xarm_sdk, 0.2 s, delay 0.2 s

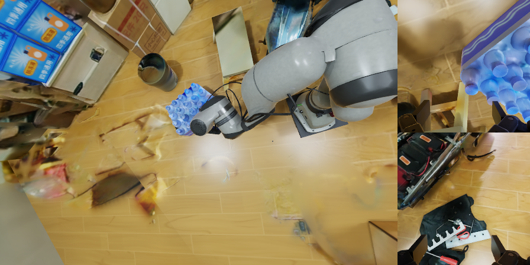R 348 -295 588, 50 2 -87, -2 -100 -3, 88. L 140 720 307, 35 -14 -93, 42 91 2, 88. Camera -68 629 1209, 11 24 -96, -29 -92 -27
right.set_servo_cartesian([348.3, -295.4, 587.9, -177.8, -30.0, -2.2])
right.set_gripper_position(850)
left.set_servo_cartesian([140.4, 720.0, 306.6, 178.9, 21.9, 155.0])
left.set_gripper_position(848)

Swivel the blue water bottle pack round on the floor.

left.set_servo_cartesian([74.2, 734.7, 226.9, 194.1, 23.8, 191.4])
